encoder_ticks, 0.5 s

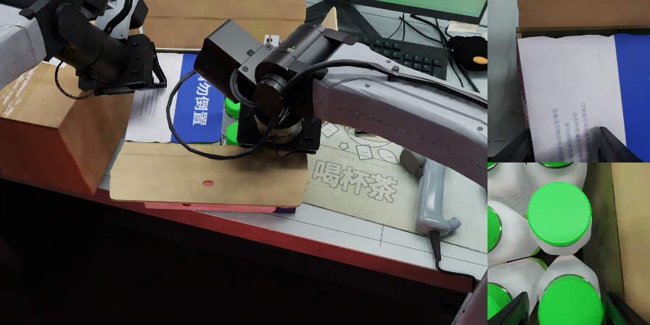R joints 48 98 88 -66 23 55, 295 -83 181, 45 -10 -89, -19 -98 2, 51. L joints -23 102 93 -52 13 -18, 392 105 191, 34 -38 -86, -20 -92 33, 44. Camera -121 -6 751, 54 -3 -84, -6 -100 0
2591,3167,3053,1299,2314,2679,51,1789,3214,3101,1457,2194,1846,44

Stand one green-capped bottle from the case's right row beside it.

2590,3159,3030,1316,2312,2673,49,1780,3233,3073,1455,2191,1847,41
